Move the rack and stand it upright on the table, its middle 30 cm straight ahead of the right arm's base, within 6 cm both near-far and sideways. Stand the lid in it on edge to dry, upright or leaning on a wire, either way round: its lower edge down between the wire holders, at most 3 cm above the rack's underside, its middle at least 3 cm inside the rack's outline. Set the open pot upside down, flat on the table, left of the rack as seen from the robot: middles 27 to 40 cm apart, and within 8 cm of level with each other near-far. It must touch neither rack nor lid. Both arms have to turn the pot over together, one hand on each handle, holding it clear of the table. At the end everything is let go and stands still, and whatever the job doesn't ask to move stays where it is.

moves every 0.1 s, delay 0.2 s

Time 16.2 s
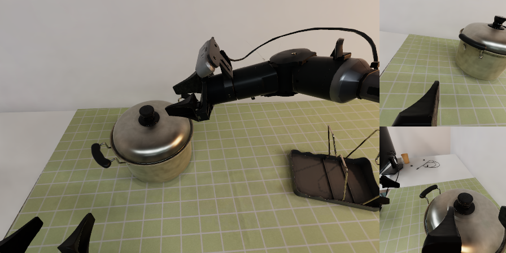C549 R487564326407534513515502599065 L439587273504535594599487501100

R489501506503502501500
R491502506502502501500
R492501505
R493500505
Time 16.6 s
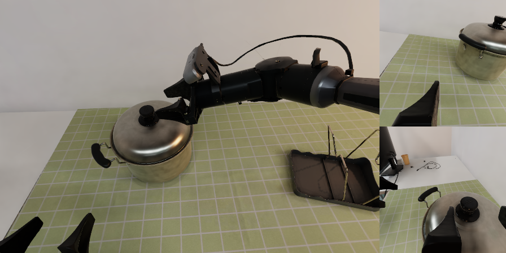C549 R482566326406533513514502599065 L439587273504535594599487501100

R493500505503501501500
R493500505503501501500
R494499505
R495497504
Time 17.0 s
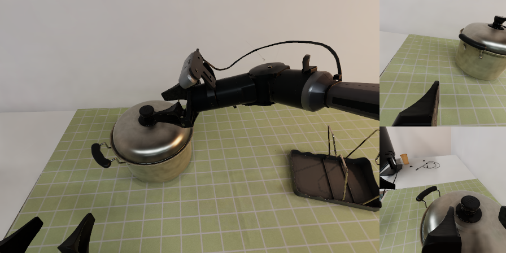C549 R480569327406533513515502599065 L439587273504535594599487501100

R497494503
R498493503
R498493503
R498493504
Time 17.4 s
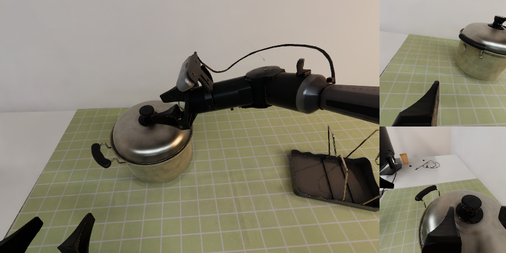C549 R479570327406533513515502599065 L439587273504535594599487501100

R499494503
R499496502
R500498500
R500498500
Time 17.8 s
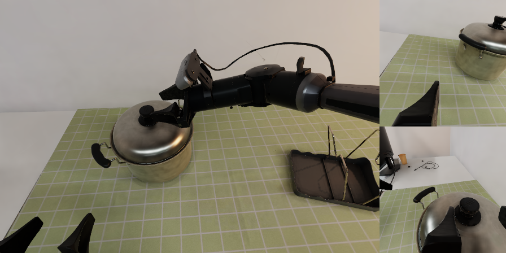C549 R479569328406532514515500599065 L439587273504535594599487501100

hold
R495503500500500500490
R489507501500500500490
R485511502500500500494
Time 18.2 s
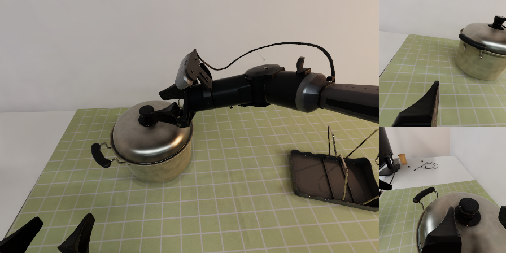C549 R479569328406532515516500599063 L439587273504535594599487501100

R484514502
R487514502
R492510501
R493507502
